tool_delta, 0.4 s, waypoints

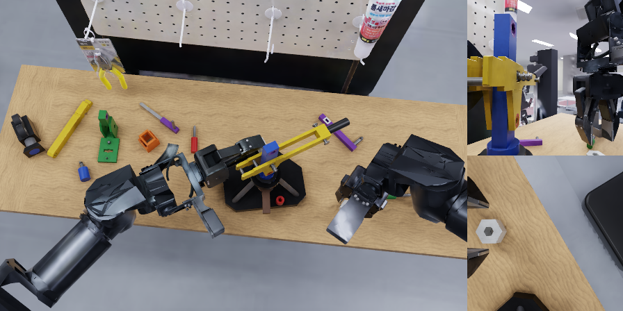R 257 975 267, 0 100 -1, -80 0 60, 45. L 44 865 355, 89 -2 45, 2 100 0, 20. Camera 1164, 0 93 36, 100 0 0

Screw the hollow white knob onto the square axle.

R500504541499499497501 L500500500500500500480
